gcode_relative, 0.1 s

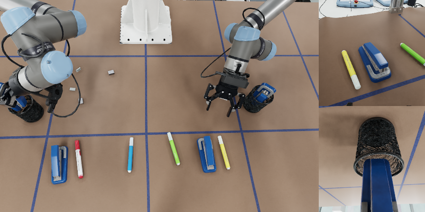R 497 -479 183, -10 -80 -59, 99 -12 0, 57. L 549 272 76, 66 -25 -71, -35 -94 0, 80. Camera 852 -10 807, -42 6 -91, 5 100 5

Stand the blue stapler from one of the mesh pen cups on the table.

T1 G91 G1 X-0.1 Y19.9 Z6.5 A2.8 B-0.6 C-3.5 S17.1
T2 G91 G1 X0.0 Y0.0 Z0.0 A0.0 B0.0 C0.0 S80.0
